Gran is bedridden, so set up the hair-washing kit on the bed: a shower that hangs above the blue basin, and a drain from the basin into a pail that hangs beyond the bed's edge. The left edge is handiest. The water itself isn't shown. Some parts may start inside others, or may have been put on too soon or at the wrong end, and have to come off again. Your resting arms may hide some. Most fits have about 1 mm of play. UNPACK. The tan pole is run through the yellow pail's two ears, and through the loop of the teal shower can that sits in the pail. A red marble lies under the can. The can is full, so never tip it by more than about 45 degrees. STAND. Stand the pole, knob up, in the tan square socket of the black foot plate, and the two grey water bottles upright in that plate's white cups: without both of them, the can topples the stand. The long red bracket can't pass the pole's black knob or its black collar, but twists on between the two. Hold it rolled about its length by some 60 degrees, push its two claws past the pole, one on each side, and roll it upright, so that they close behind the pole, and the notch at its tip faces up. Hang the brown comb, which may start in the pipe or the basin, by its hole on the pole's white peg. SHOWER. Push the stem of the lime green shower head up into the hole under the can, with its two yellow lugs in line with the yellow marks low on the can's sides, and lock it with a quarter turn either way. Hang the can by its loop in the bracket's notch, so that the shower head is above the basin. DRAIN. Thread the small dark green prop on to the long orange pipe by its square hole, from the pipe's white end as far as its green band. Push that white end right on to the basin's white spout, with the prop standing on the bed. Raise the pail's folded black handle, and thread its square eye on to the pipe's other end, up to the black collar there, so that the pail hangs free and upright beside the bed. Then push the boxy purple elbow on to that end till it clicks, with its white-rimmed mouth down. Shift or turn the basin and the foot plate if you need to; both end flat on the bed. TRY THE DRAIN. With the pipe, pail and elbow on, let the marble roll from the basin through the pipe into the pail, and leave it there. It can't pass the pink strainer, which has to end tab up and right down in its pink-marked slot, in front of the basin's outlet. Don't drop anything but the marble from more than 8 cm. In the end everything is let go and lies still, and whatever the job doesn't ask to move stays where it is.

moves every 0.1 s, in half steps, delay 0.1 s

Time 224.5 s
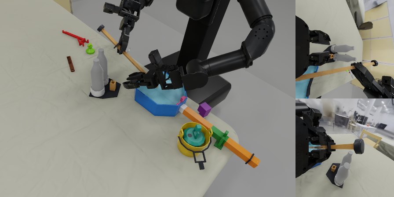C546 R485655469489558419470576558014e509639601 L493678444418548531538504593029e619603435

L499524499503502497500
L500522497
L499518499503500497500
L500518500
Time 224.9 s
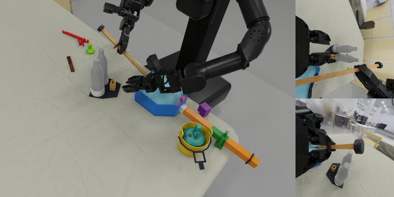C546 R485655469489558419470576558014e509639601 L493683444419549533539502592029e616605436

L499516499503502497500
L500516500
L499510499
L500504500
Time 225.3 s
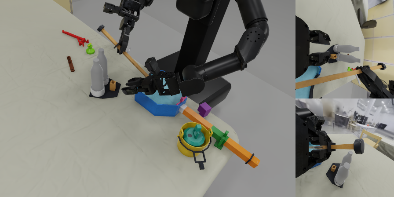C546 R485655469489558419470576558014e509639601 L493685443420550534539500592029e614606436

hold
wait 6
R496468499500490511490
R491434497501482525490
R488430492498484526490
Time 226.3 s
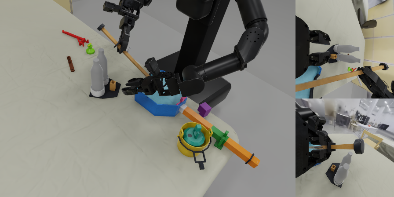C546 R484652470489558419463573558014e506638600 L493686443420550534539500592029e614606436

R493450493498488520490
R496466496499488518490
R497466494499488518490
R494460495499484524490
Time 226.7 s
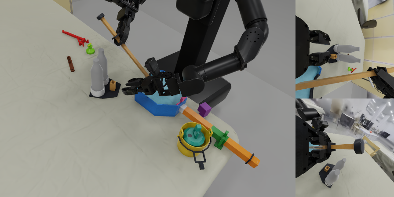C546 R482643469488556418447566553014e498634599 L493686443420550534539500592029e614606436

R493454493500478530490
R490454493500478533490
R490458493500478533490
R493464493500478533490
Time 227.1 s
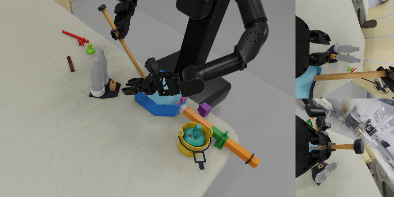C546 R481635468488554417428553544014e488629597 L493686443420550534539500592029e614606436

R490464493501478534490
R491470492501478534490
R488472492500478533490
R491480495501476531490
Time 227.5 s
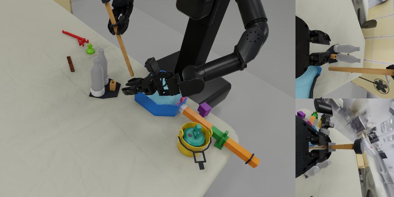C546 R478628466489552415411533531014e480622595 L493686443420550534539500592029e614606436

R489484495501478534490
R490496493500480533490
R496506493501480531490
R500522497502484521490
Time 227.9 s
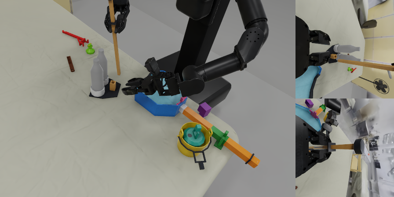C546 R475627465490550414402510517014e475617595 L493686443420550534539500592029e614606436

R501526499500490511490
R503524500500494506490
R507522501
R506518500
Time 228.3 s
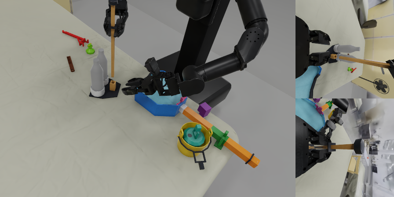C546 R475631465491549413401501511014e474615597 L493686443420550534539500592029e614606436

R506518500
R503516500
R501518501
R501518501
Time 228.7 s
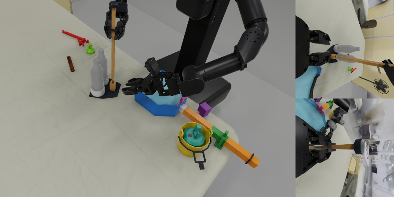C546 R475634464492549413401501510014e474616598 L493686443420550534539500592029e614606436

R501514501
R501508501
Re506508497
Re506508497
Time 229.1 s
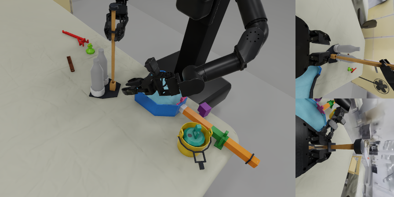C546 R475636465492549413401501510014e475616599 L493686443420550534539500592029e614606436

hold
hold
hold
hold
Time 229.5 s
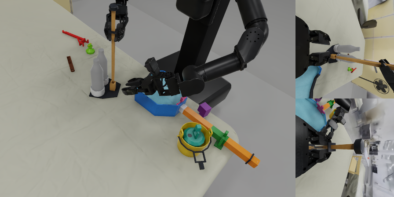C546 R475636465492549413401501510014e476617599 L493686443420550534539500592029e614606436

hold
R499506499
R499512499
R497514500
R499516501
R499518501
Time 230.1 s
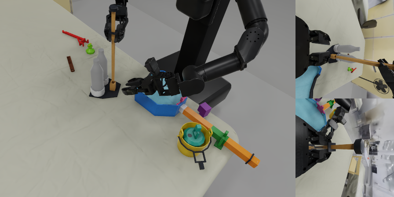C546 R475637464492549413401501510014e476618599 L493686443420550534539500592029e614606436

R500514503
R500510503
R499504501
R499504501
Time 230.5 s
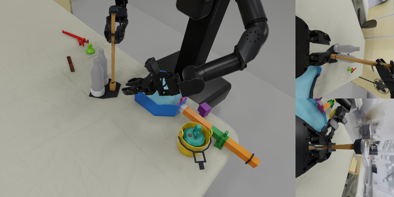C546 R475639465492549413401502510014e477618600 L493686443420550534539500592029e614606436

R499504501
R499504501
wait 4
R499504501
R497506503
R499504501
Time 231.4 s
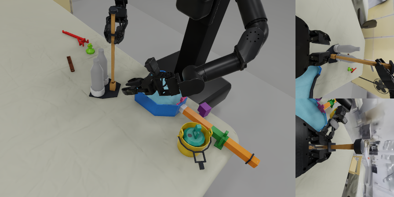C546 R475640465492549413401501510014e477618600 L493686443420550534539500592029e614606436

R500502500
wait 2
R503502500
R504504498
R504506498
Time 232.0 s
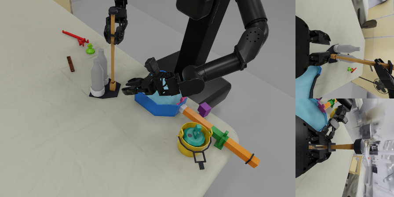C546 R475641465492549413401501510014e477618601 L493686443420550534539500592029e614606436

R503508497
R501512499
R503514500
R501512501
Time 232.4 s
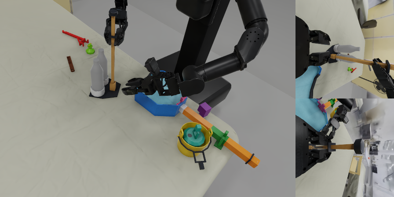C546 R475642465492549413401501510014e477618601 L493686443420550534539500592029e614606436

R501506501
hold
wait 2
R500508500
R500514500
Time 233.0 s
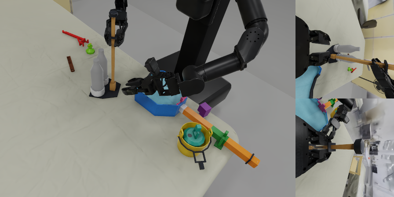C546 R475643465492549413401501510014e478619601 L493686443420550534539500592029e614606436

R500512500
R500512500
R500514500
R500514503
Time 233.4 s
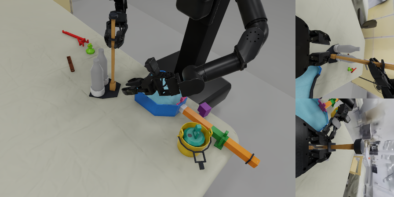C546 R475646465492549413401501510014e478619602 L493686443420550534539500592029e614606436

R500512503
R500514500
R500514500
R500514500
